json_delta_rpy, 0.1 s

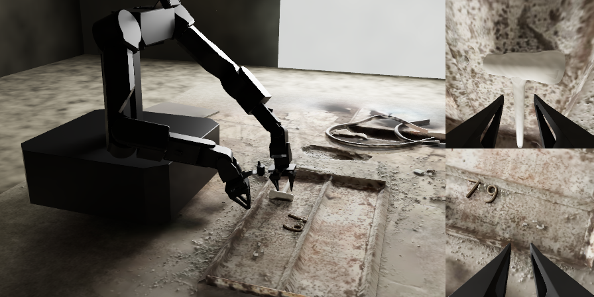R 467 -239 147, 43 12 -89, 27 -96 0, 32. L 494 167 32, 16 -1 -99, -99 -3 -16, 51. Camera 911 -1661 879, -33 88 -34, 94 35 0

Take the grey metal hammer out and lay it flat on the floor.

{"right": {"grip": 0.33}, "left": {"position": {"x": -0.4, "y": -0.4, "z": -1.6}, "rotation": {"roll": 0.2, "pitch": 0.2, "yaw": 0.2}, "grip": 0.45}}
